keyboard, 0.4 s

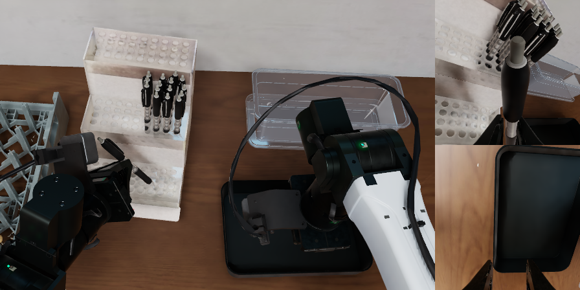R 186 666 286, -3 100 9, -12 -9 99, 23. L -80 651 369, 38 32 87, 83 -54 -16, 9. Camera 879, 8 84 54, 100 -9 0

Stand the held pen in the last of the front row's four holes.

L> a24 r35 w53 i11 e14 j23 x9
